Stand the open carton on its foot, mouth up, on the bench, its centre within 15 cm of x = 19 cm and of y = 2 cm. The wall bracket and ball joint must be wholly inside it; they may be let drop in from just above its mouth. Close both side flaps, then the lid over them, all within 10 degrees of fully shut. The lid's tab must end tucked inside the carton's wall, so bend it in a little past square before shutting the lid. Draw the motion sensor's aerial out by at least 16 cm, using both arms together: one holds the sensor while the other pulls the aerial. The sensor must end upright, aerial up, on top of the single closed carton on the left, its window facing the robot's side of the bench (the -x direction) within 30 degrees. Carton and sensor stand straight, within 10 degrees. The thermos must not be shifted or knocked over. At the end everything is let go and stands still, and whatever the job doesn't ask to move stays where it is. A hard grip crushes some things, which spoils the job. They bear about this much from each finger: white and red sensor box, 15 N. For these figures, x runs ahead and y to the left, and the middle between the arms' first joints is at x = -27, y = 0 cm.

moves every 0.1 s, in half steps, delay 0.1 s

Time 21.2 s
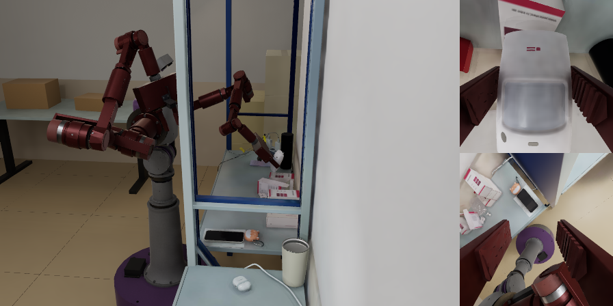C520 R453596584529596499428521434043e403586526 L562684723568571519486487598061e518592791

L530496497490504461490e500504480
L521496494488506467490e500504480
L511498493490506477490e499502486
L506500495495504486490e499502490
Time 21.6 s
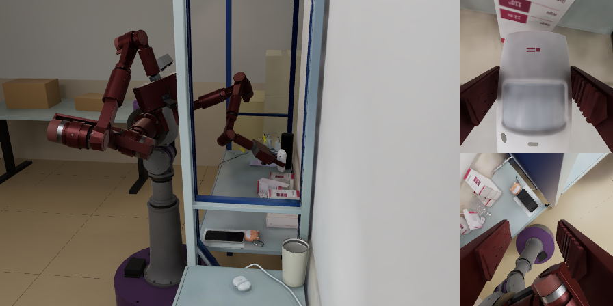C520 R453596584529596499428521434043e403586526 L567684722585551512486500599061e518593787

Le500502496
hold
hold
hold
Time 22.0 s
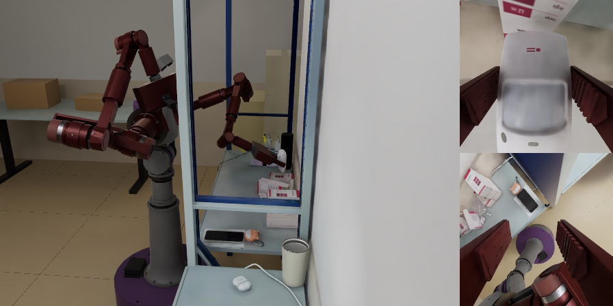C520 R453596584529596499428521434043e403586526 L568683722587548510488502599061e518594786

hold
L498514500e502508496
L496538498e504522485
L496540498e504522485
L496524500e501512494
L500506498
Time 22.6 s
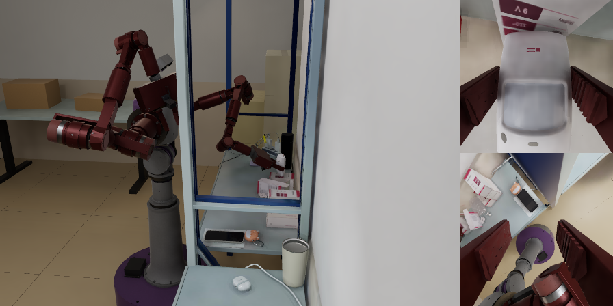C520 R453596584529596499428521434043e403586526 L567690722587548510488502599061e519597784

hold
hold
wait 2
R505500510502502500500e502492502
R520498534504508504500e511472511
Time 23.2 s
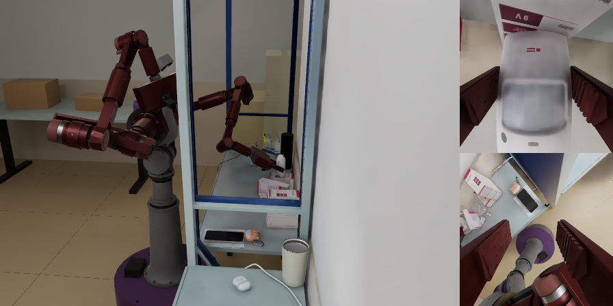C520 R454596585529596500428522434043e404585526 L567690722587548510488502599061e519597783

R539498564507516507500e523444524
R556502591511524507500e530422537
R570508613513532509500e536406553
R580520624511538511500e542392570
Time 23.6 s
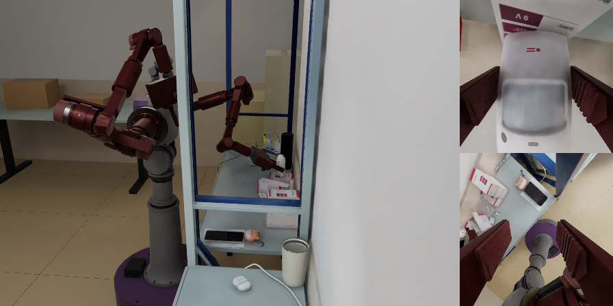C520 R463596601525597503418523448043e408573533 L567690722587548510488502599061e519597783

R588534629511544509500e545390586
R593546623509550507500e545392600
R597556614508554503500e542400610
R597562598506554499500e538412617
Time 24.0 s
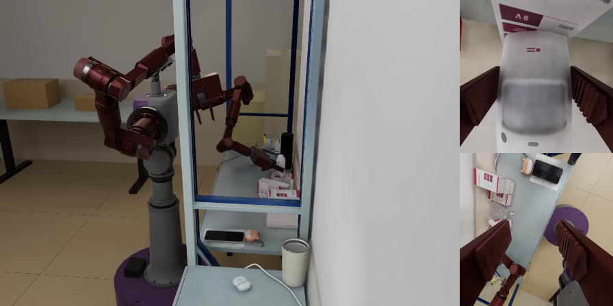C520 R483604628521598505404522483043e417551551 L567690722587548510488502599061e519597783

R595564580504550496500e535426617
R587558561503544494500e530442609
R573550543503538494500e522458592
R555536528501528494500e516470573
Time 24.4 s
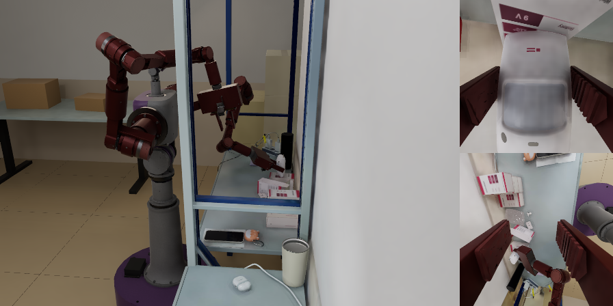C520 R502616644525597501405525520043e424536573 L567690722587548510488502599061e519597783

R532520515499514494500e509484543
R513508505e501494514
hold
hold
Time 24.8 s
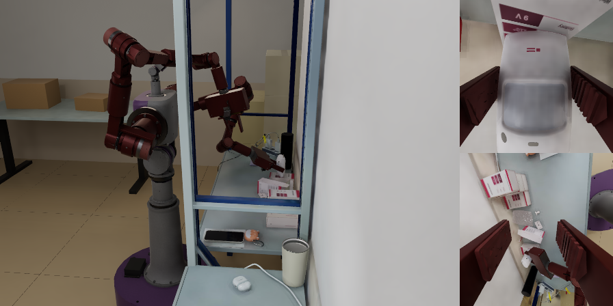C520 R509620647528596499408528529043e426533582 L567690722587548510488502599061e519597783

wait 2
R515504512504504500500e515500510
R561522548512514499500e554500538
R616546590522526498500e601506576
R654574628530536497500e636522604
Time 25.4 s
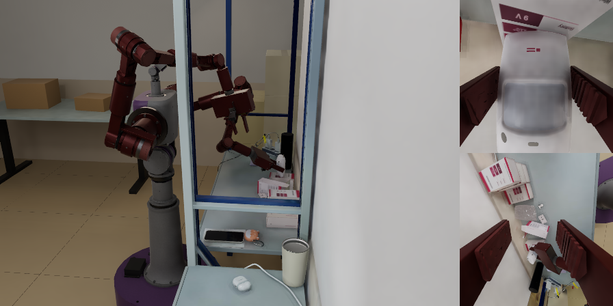C520 R518623654530595503412526539043e434534588 L567690722587548510488502599061e519597783

R670604659534538498500e656546624
R664628680536534498500e655572636
R640634684538530498500e636590630
R601626678536524498500e607594619
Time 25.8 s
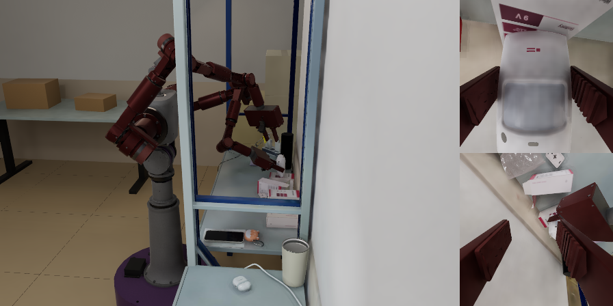C520 R553645689535591520427513567043e463544613 L567690722587548510488502599061e519597783

R564600650530516499500e574582595
R528566592516506500500e540554558
R506528536e514522523
R501506506
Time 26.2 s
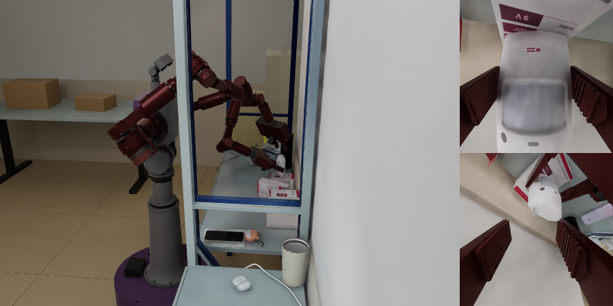C520 R565662715538587532434501576043e478558630 L567690722587548510488502599061e519597783

hold
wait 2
R511518507e511516509
R528554517e529542527
R528564519e529548531
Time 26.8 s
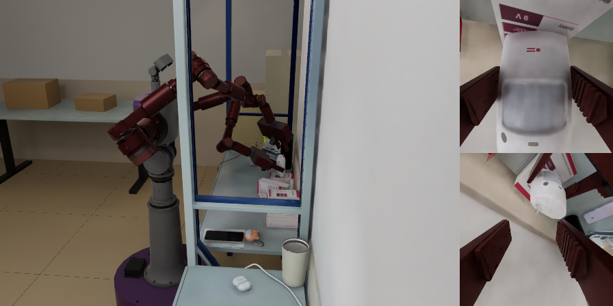C520 R568665716539586532435501576043e479560631 L567690722587548510488502599061e519597783

R511534511e516526516
R500508504
hold
hold
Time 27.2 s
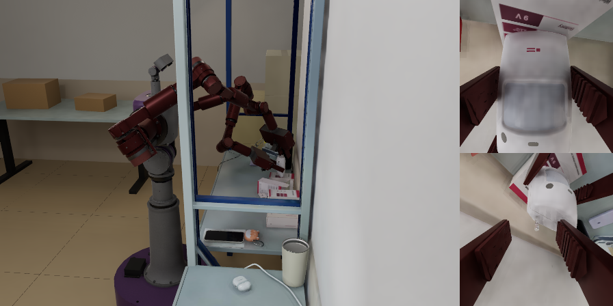C520 R570672718539587532435501576043e483566635 L567690722587548510488502599061e519597783

hold
R500500500500500500460
R500500500500500500460
R500500500500500500480
hold
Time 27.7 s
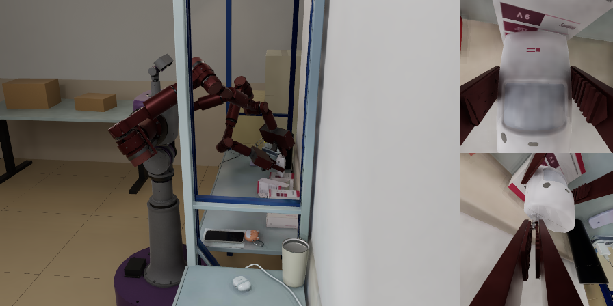C520 R570672718538587532435501576003e483566635 L567690721587548509488502599061e519597783

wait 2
R500494500
R500490500
R500482500
R500474500e511504473
R500472500e513508466
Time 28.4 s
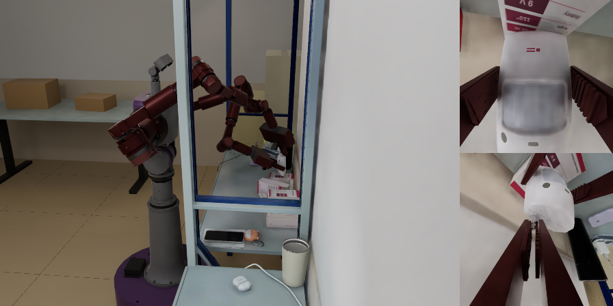C520 R570670718538587531435502576003e482565634 L568688720588546509489502599061e518597783

R502470500
R502470502 L496504502
R500470502 L498504502
R500470502e506504479
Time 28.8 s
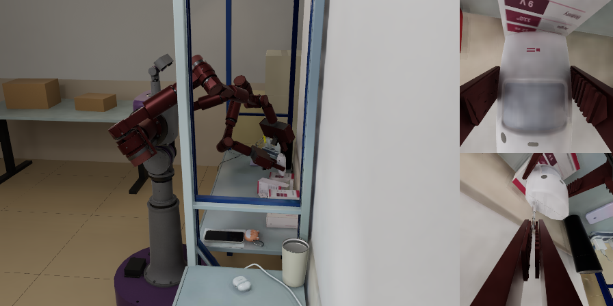C520 R570664718538587532435501576003e484565630 L568688721588546509489501599061e518597783

R500472500e510508477
R500472502
R500472500
R502472500
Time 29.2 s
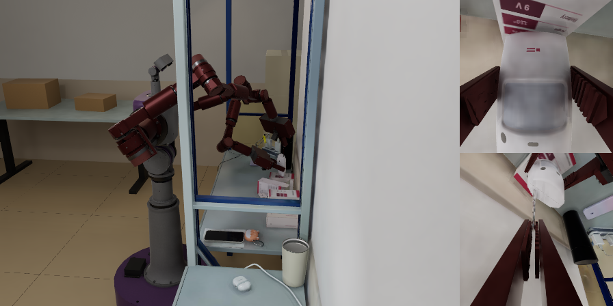C520 R570658718538587532435501576003e484565627 L568689721588547510489501599061e518597783

R502472500e506506485
R500472500e508508483
R500472502
R502472502
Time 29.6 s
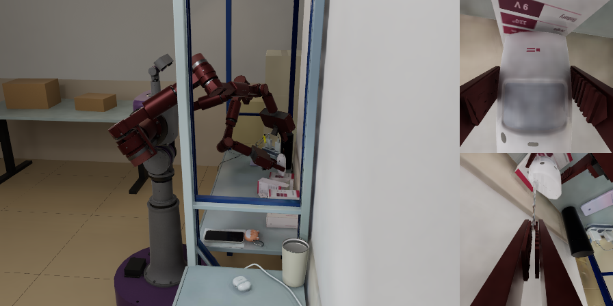C520 R570652718538587532434501575003e484565625 L568689722588547510488501599061e518597783

R502472500
R500472500
R500472500e505504489
R502470500e507508489
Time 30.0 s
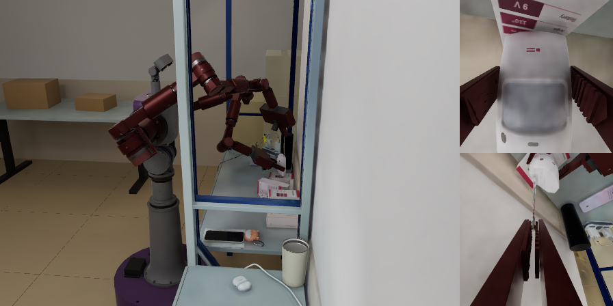C520 R570647718538587532434501575003e483564624 L568689722588547510488501599061e518597783

R502472502
R500472500
R500472500
R502472500
